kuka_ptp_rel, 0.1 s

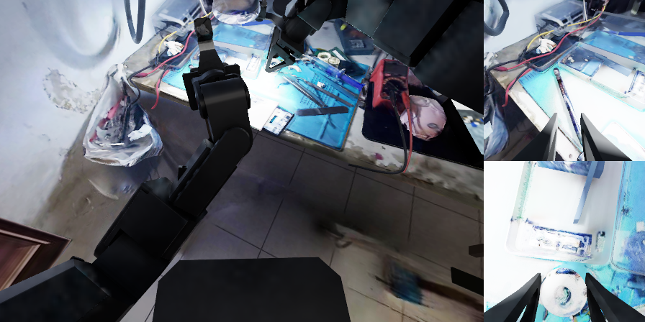R joints -76 12 76 -30 -60 62 46, 727 -60 17, 9 48 -87, 98 -17 0, 46. L joints 25 0 -39 101 -24 49 -75, 607 89 67, 87 25 -43, 27 -96 -1, 24. Torso joints 180. Base. Camera 219 23 374, 51 -1 -86, -2 -100 0

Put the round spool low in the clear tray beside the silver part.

R: PTP_REL {A1 0.21, A2 1.02, A3 -0.52, A4 -0.64, A5 -0.38, A6 0.04, A7 -0.54}
R: GRIP(42.5)
L: GRIP(24.6)
